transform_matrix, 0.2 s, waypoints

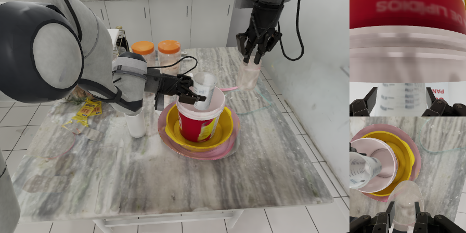R 580 -233 378, -2 2 -100, 24 -97 -2, 35. L 600 -91 232, 9 -95 -30, 100 9 -1, 78. Camera -4 0 717, 70 2 -72, 2 -100 -1
right matrix: 0.971 0.240 -0.021 0.580 0.240 -0.970 0.018 -0.233 -0.016 -0.023 -1.000 0.378; gripper: 0.035
left matrix: -0.036 0.996 0.086 0.600 0.300 0.093 -0.950 -0.091 -0.953 -0.009 -0.302 0.232; gripper: 0.078

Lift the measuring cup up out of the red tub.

right matrix: 0.980 0.198 -0.001 0.559 0.198 -0.980 0.003 -0.270 0.000 -0.003 -1.000 0.351; gripper: 0.075
left matrix: -0.035 0.996 0.083 0.601 0.297 0.090 -0.951 -0.091 -0.954 -0.009 -0.299 0.233; gripper: 0.038
